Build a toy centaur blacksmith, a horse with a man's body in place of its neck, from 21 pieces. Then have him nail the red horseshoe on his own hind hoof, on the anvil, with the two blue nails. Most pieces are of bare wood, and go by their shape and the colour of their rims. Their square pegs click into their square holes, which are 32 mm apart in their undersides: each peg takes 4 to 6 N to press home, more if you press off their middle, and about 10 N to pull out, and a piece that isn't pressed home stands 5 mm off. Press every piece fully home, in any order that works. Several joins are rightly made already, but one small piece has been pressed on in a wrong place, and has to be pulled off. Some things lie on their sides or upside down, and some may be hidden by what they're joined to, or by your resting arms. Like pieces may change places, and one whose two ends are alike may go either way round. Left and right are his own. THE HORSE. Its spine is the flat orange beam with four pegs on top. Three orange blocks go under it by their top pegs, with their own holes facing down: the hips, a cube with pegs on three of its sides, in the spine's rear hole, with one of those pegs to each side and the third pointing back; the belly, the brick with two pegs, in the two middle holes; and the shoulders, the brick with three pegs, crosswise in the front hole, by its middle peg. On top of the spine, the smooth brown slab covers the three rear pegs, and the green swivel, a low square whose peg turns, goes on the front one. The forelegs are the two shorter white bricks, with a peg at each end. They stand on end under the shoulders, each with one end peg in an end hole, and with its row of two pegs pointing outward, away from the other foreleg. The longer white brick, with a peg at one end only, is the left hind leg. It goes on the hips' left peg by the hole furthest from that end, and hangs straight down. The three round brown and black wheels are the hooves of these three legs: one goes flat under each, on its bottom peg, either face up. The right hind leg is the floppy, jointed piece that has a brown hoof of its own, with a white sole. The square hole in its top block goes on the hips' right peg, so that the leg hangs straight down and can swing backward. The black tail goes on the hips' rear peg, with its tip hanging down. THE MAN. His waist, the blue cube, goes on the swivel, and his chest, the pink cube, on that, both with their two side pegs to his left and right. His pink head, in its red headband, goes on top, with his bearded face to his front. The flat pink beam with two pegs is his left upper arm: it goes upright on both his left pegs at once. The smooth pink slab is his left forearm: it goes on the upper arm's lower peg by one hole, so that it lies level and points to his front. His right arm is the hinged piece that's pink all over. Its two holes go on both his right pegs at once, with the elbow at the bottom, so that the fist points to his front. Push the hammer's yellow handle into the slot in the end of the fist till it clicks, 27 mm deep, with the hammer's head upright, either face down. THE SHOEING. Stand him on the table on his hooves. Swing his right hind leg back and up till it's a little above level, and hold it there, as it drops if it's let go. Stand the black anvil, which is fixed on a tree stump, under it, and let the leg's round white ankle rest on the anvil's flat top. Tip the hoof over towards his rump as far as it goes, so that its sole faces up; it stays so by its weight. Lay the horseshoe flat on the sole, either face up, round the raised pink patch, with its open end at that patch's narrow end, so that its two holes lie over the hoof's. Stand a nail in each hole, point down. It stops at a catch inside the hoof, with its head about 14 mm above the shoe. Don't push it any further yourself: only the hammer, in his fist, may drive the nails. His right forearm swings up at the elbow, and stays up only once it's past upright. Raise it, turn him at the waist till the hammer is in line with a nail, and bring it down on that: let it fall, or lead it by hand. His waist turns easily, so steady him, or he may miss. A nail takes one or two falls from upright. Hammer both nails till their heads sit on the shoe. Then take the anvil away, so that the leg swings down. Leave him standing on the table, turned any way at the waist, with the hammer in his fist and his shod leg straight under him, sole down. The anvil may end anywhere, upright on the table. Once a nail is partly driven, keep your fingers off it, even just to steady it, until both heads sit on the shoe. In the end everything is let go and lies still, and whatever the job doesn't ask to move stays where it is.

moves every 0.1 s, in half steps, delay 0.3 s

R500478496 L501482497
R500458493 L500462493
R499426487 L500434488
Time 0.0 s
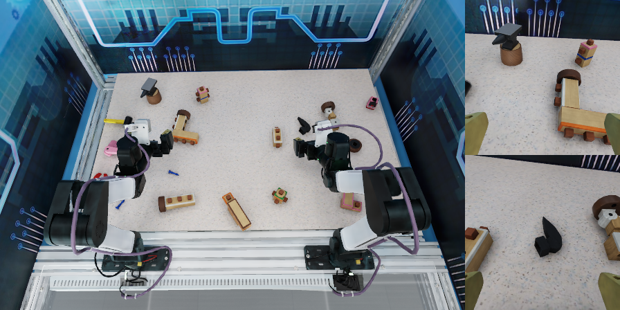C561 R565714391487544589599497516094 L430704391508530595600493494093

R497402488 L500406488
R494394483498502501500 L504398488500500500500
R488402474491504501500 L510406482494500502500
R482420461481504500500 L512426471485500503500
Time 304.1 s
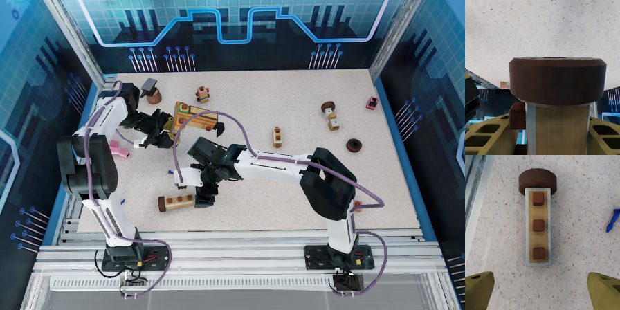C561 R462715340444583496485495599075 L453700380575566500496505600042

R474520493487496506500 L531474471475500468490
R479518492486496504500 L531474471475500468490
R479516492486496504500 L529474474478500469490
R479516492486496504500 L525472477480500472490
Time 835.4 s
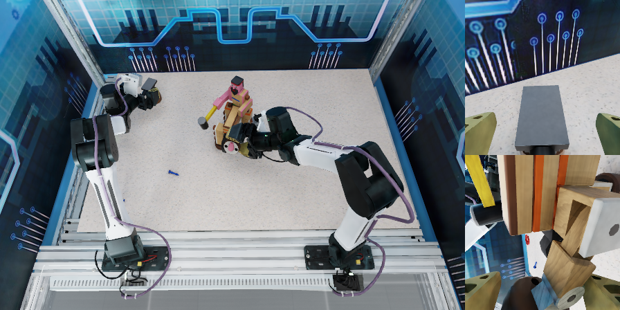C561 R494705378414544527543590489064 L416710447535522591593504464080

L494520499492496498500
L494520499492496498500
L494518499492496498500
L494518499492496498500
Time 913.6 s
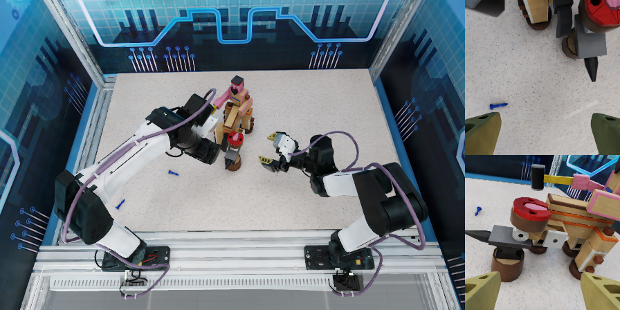C561 R519700373416520550545474586065 L474692362512594533587506451072

R492466521546504480500 L496500493485480484500
R491466523554504477500 L490508495480468484500
R492462524559502477500 L485514495478460484500
R493460526560502476500 L484522494474456486500
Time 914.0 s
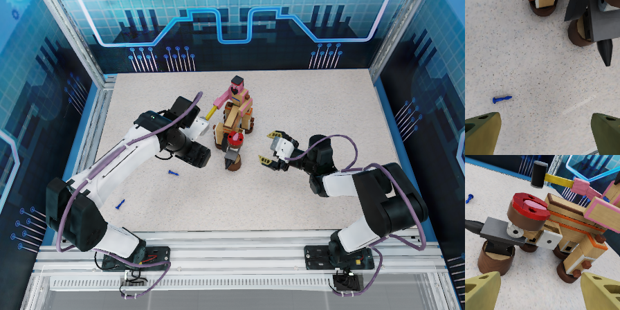C561 R519700374417520553542459581065 L467695361514595528587502451072

R493464526560504476500 L483528492470454486500
R491466527559504474500 L483530492468452487500
R491468527559504474500 L482532490465452487500
R493468526558504475500 L481532486465452487500
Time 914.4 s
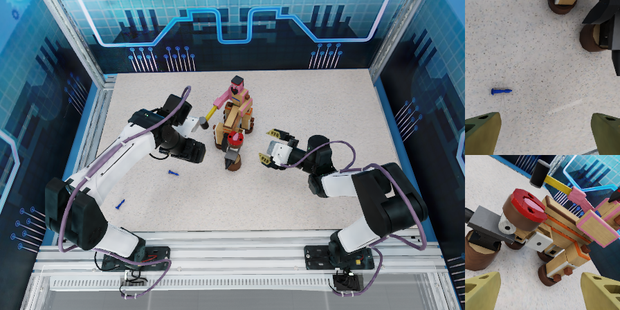C561 R518698375419518556535437570065 L463697362514596526595494468072

R493468526559504477500 L482532483464452488500
R492466524557502478500 L482532483464450488500
R492466524554502477500 L484532482464450488500
R492464521549502480500 L481532481464450488500
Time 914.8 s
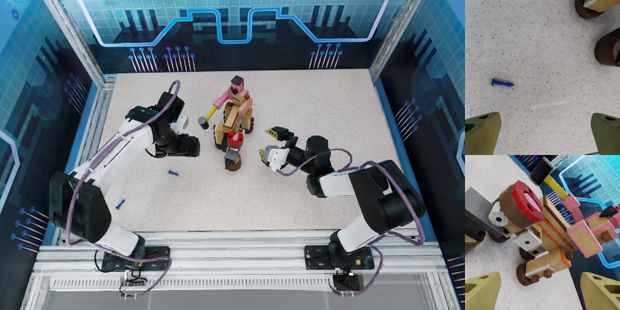C561 R518697377421515560525419553065 L458701365514597520599488492072

R491466520546504483500 L482532479464452488500
R492470517534504490500 L482532479461452487500
R491474515526502495500 L483532478461452487500
R491474513518502498500 L483530478461450487500
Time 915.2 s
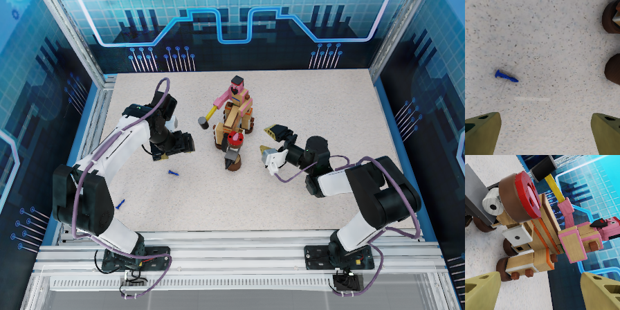C561 R518696378422511562515408535065 L453705367514598514597484518072

R493474512514502500500 L483528478461450487500
R492474510513502501500 L485526476461450487500
R492474510511502502500 L485526476461450487500
R492474510511502502500 L485526476463450486500
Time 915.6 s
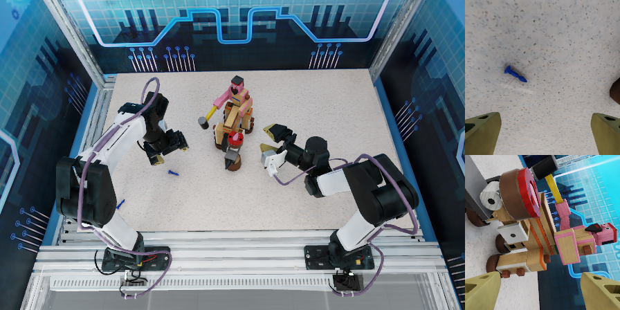C561 R517696379423509563511405528065 L447709368516599507589483542072

R493476512511502502500 L486524478461450484500
R493476512511502502500 L486526478461450484500
R492476510509502503500 L488526477460450485500
R492478510508502502500 L490524478460450485500
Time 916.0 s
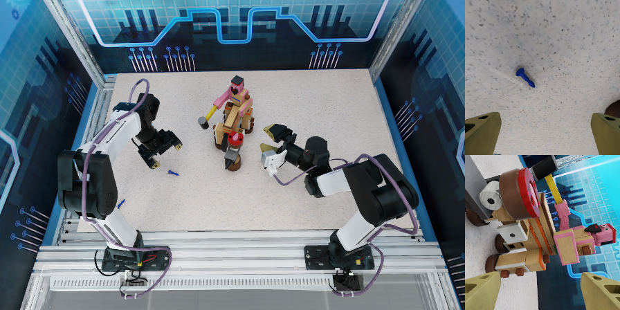C561 R517695379423509563511404527065 L442714369519598501576485563072

R492478510508502502500 L490522478461450484500
R492478510508502502500 L493526478461450484500
R492478510508502502500 L496530479463450483500
R492478510508502502500 L506522480469464484500
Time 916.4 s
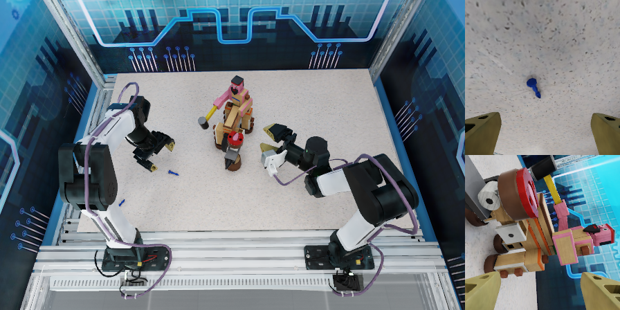C561 R517695379423509563511404527065 L437719370524597495558490581072

R492478510508502502500 L516524478475476487500
R494482509508502502500 L526522481482486490500
R497488507506502501500 L526524481485492491500
R499494503 L526524485487494491500
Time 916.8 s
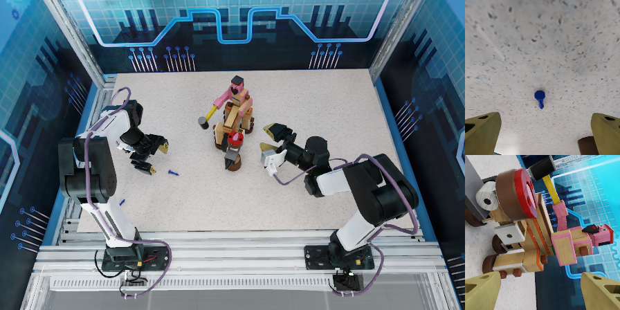C561 R517694379423508563511404526065 L433723369529595490540498592072

R499496503 L527522487489494490500
R499496503 L527520487489496490500
R499496503 L529520486489496490500
R498496501 L529520486487498491500
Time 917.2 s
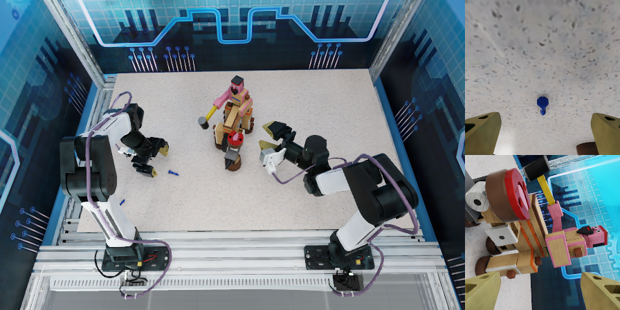C561 R516693380423506564512404524065 L433726368530595489537499593072

R498496501 L528516484487498491500
R499496503 L526510485487498491500
R498496501 L525506487487496491500
R498496501 L524504485487498491500
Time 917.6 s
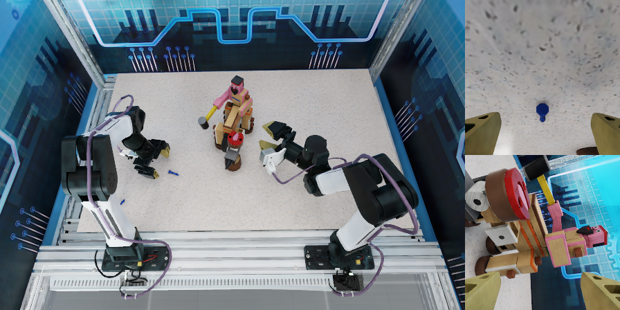C561 R516693380423506564512404524065 L434729368530595489536499593072

R498496501 L524504485487498491500
L525504484487498491500
R499496503 L525504484487498491500
R499496503 L524504482487498491500
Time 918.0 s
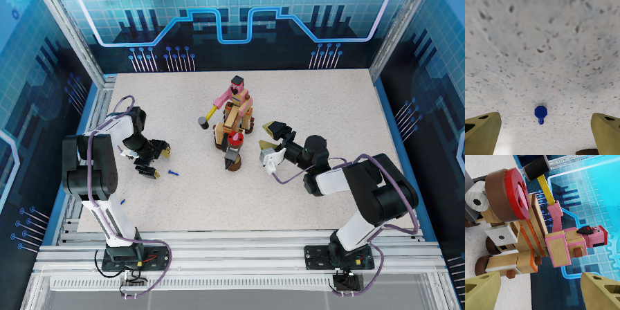C561 R516693380423506564512404524065 L434729368530595490536499593072

L524504482487498491500
L524502482487498491500
L522502483487498491500
L522502483487498491500
L522502483487498491500
L522502483487498491500
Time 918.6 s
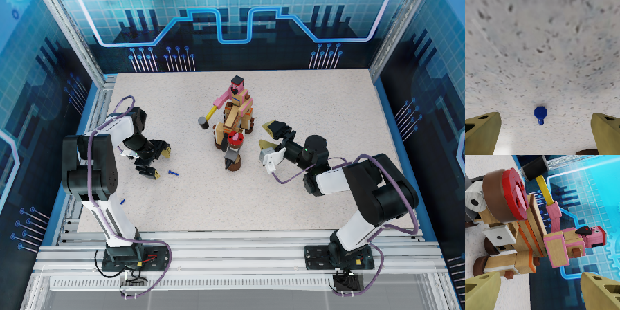C561 R516692380423506564512403523065 L434730368530595490536499593072

L522502483487498491500
L521502484488498493500
L515500486490498495500
L507496488492498498500
L502496489492500498500
L502496489493500500500
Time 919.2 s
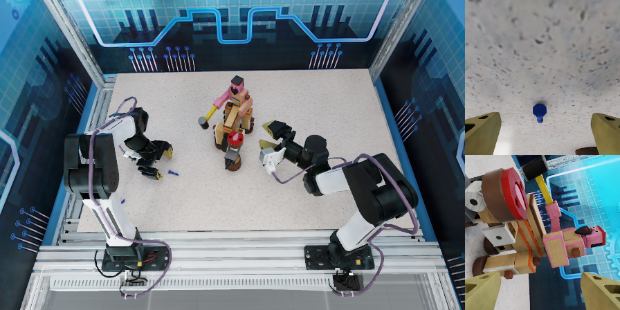C561 R516692380423505564512403523065 L437730367533594488535500594072

L502496489493500500500
L501494490494500499500
L501494490494500499500
L502494489494500499500
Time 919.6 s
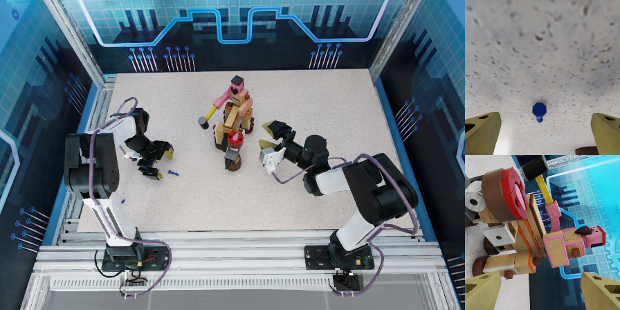C561 R516692380423505564512403523065 L437731367533593487535500594072

L501494490494500499500
L506496487494502499495
L513498482493502500495
L514506481493502500494
L513510482493502500494
L507514486496500500494
L506516491497500499494
L508518495498500501494
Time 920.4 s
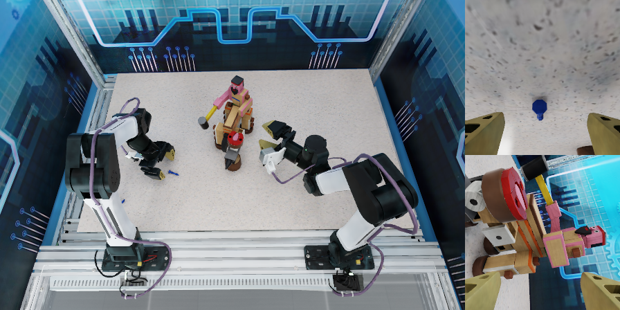C561 R516692380423505564512403523065 L439731366533593486536501593065

L509518499500500500494
L506514501500500500494
L501508502500498500494
L499504503502498499494
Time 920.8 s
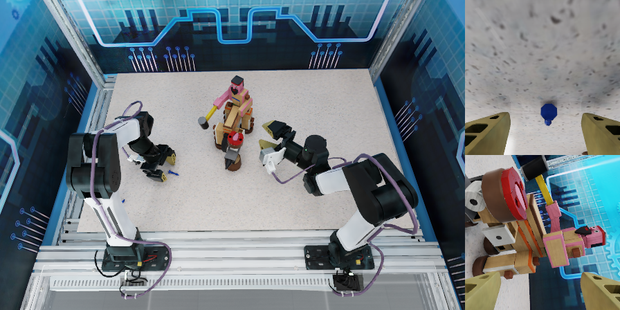C561 R516692380423505564512403523065 L440733364533593484536503593056

L501502502502500499494
L501502502500500500494
L501500502500500500494
L499500503500500500494
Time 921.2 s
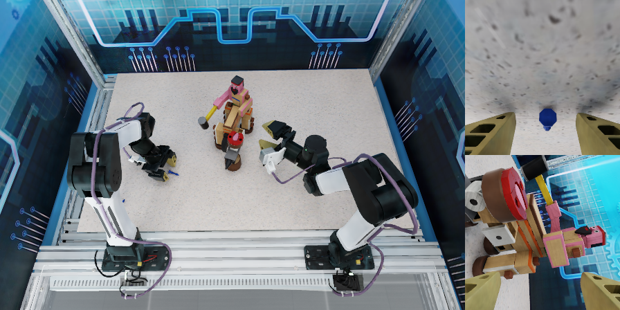C561 R516692380423505564512403523065 L440734364533593484536503593047

L501500502500500500495
hold
hold
hold
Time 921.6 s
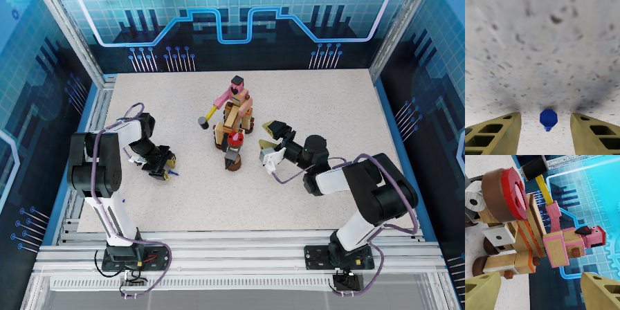C561 R516692380423505564512403523065 L440734364533593484536503593038

L501500502500500500495
L501500502500500500495
L501500502500500500494
L499500503500500500494
L499500503502500499494
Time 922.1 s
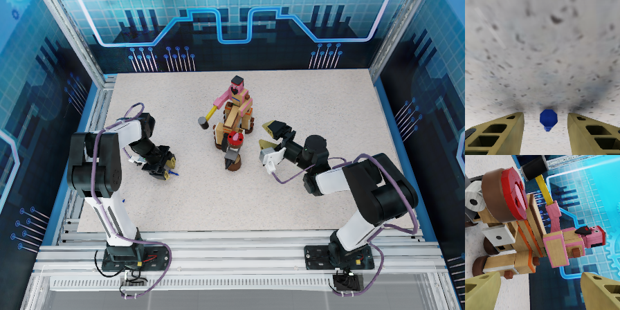C561 R516692380423505564512403523065 L440734364533593484536503593033

L499498503502500499494
L499498503502500499494
L499498503502500499494
L499498503502500499494
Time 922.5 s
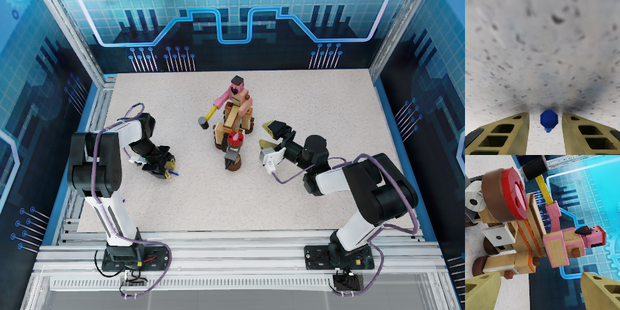C561 R516692380423505564512403523065 L440735364533593484536503593025

L499500503503500501494
L499500503503500501494
L498500501501500502494
L498498501500500500495
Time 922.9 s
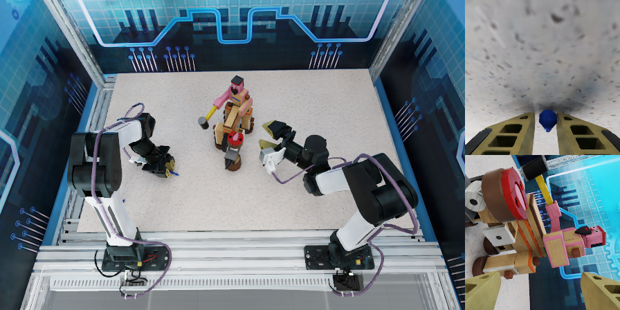C561 R516692380423505564512403523065 L440735364534593484536503593016

L498498501500500500495
L498498501500500500495
L498498501500500500507
hold
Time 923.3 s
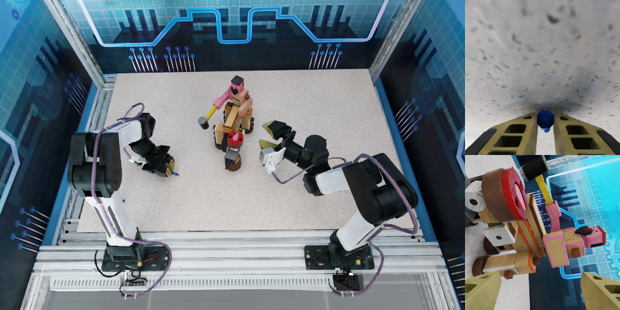C561 R516692380423505564512403523065 L440735365534593484536503593012

hold
hold
L497472488
L495446477
